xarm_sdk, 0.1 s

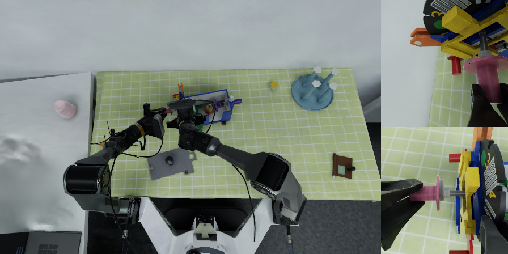R 344 67 151, 63 11 -77, 18 -98 1, 5. L 371 162 115, 68 -56 -47, -63 -11 -77, 20. Camera -4 -1 999, 33 5 -94, 0 -100 -6
right.set_servo_cartesian([343.7, 67.4, 150.8, 179.6, -39.6, 10.4])
right.set_gripper_position(42)
left.set_servo_cartesian([370.6, 162.0, 115.3, -121.4, -25.3, -115.1])
left.set_gripper_position(165)

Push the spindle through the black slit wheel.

right.set_servo_cartesian([345.9, 65.9, 152.9, 179.6, -37.6, 10.4])
right.set_gripper_position(0)
left.set_servo_cartesian([371.5, 154.6, 124.7, -118.9, -26.4, -118.6])
left.set_gripper_position(65)
